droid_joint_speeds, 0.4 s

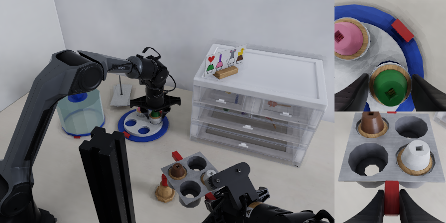R joints 43 56 -12 19 1 -20, 156 -101 138, 47 59 -65, 78 -62 0, 15. L joints -22 132 -98 15 50 -54, 482 182 45, 26 13 -96, 46 -89 0, 44. Camera -199 -140 657, 72 30 -62, 38 -93 0

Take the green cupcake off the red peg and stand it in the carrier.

[0.00, 0.00, 0.00, 0.00, 0.00, 0.00, 1.00, 0.00, 0.01, 0.01, 0.00, -0.02, -0.01, 0.56]
